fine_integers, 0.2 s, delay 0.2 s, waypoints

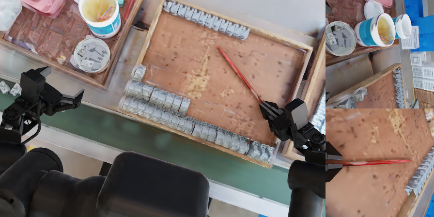R 389 -241 108, 46 61 -65, 80 -60 0, 7. L 263 323 212, 80 -22 -56, -27 -96 -1, 107. Camera 123 0 1109, 16 5 -99, 32 -95 0
38885,-24101,10841,-22817,-11513,-10570,667,26345,32334,21226,26447,-3618,14143,10660

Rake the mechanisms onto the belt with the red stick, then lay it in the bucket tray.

37878,-23650,15790,-22820,-11502,-10537,0,24545,29289,19524,24657,-5766,14001,8910
